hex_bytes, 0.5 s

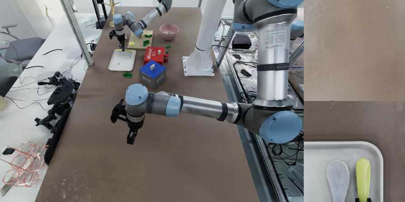R -286 967 1324, 0 100 0, 7 0 100, 15. L -88 730 323, -11 99 -5, 24 7 97, 87. Camera 1005, 0 81 58, 100 0 0

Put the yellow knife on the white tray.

8087FA83C800800800FF8800800800800800800017
